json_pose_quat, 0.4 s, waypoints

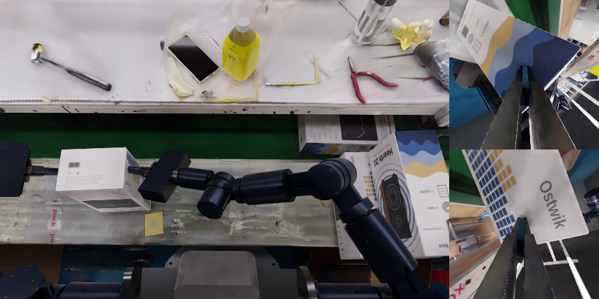R 356 268 342, 22 91 -36, -85 36 38, 0. L 348 487 348, 14 -78 -61, 60 -42 68, 0. Camera 74 -10 1261, 36 0 -93, 0 -100 0
{"right": {"position": [0.356, 0.268, 0.342], "rotation": [0.364, -0.364, 0.738, 0.436], "gripper": 0.000}, "left": {"position": [0.348, 0.487, 0.348], "rotation": [0.432, 0.840, 0.320, -0.079], "gripper": 0.000}}

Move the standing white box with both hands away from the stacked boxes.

{"right": {"position": [0.355, 0.289, 0.340], "rotation": [0.364, -0.361, 0.740, 0.435]}, "left": {"position": [0.349, 0.505, 0.346], "rotation": [0.432, 0.840, 0.318, -0.079]}}
